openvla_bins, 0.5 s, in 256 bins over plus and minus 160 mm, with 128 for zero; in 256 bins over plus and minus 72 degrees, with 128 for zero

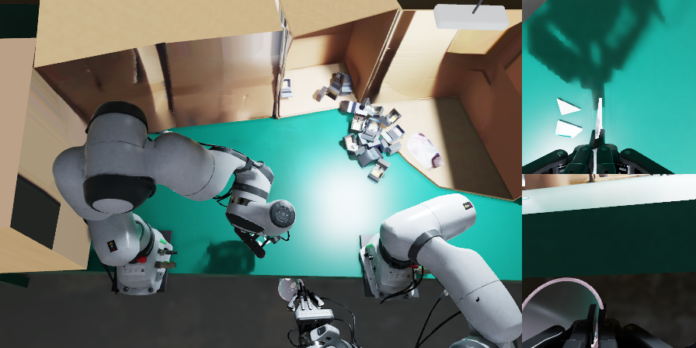R 144 400 1352, -10 -69 72, 99 -1 13, 7. L -2 186 1281, -17 25 95, -68 -73 7, 3. Camera 1284, 1 -42 -91

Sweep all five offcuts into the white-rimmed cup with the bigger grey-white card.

128 128 128 128 128 128 0 128 128 128 128 128 128 0
